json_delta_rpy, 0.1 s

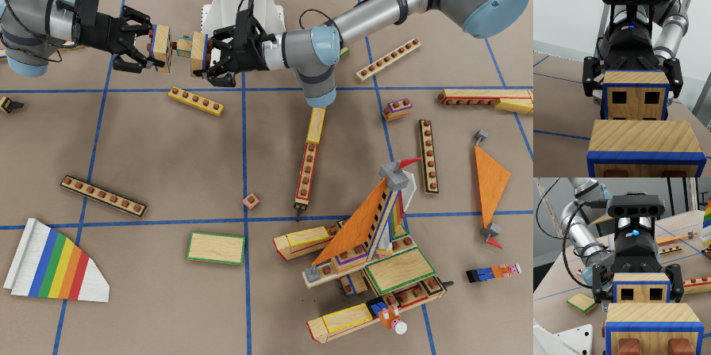R 259 -184 214, 1 91 -40, 96 -12 -25, 64. L 261 -109 185, -20 -92 -34, -96 12 25, 64. Camera 851 -9 816, -41 6 -91, 5 100 5

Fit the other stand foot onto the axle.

{"right": {"position": {"x": 0.1, "y": 0.7, "z": -0.2}, "grip": 0.27}, "left": {"grip": 0.28}}
